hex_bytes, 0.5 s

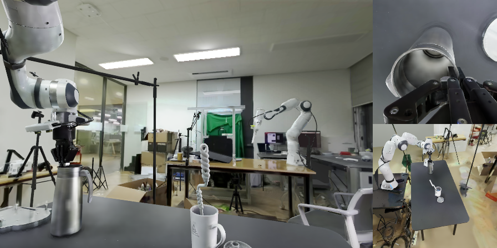R -464 127 702, 7 100 -3, -91 8 41, 5. Camera 344, 0 -8 100, 100 -1 0

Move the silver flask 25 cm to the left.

7FA7FD7FB800800800FF6
